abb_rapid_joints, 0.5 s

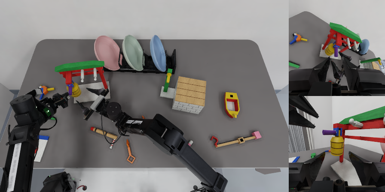R joints 54 148 95 60 -7 -1, 382 265 114, 50 86 9, 86 -51 1, 73. L joints 15 58 47 -23 25 -22, 331 313 207, 81 -19 -55, 14 -85 51, 36. Camera -3 -9 880, 45 -1 -89, 0 -100 1
T_ROB_R: MoveAbsJ [53.7,147.5,94.5,59.6,-7.4,-1.3], vmax, fine, tool0;
T_ROB_R: g_MoveTo 72.9;
T_ROB_L: MoveAbsJ [14.6,58.1,46.7,-23.3,24.9,-21.6], vmax, fine, tool0;
T_ROB_L: g_MoveTo 35.5;

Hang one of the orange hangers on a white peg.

T_ROB_R: MoveAbsJ [54.1,142.5,87.1,61.2,-4.7,-0.9], vmax, fine, tool0;
T_ROB_R: g_MoveTo 73.5;
T_ROB_L: MoveAbsJ [13.2,56.5,45.8,-24.7,24.9,-16.8], vmax, fine, tool0;
T_ROB_L: g_MoveTo 35.8;
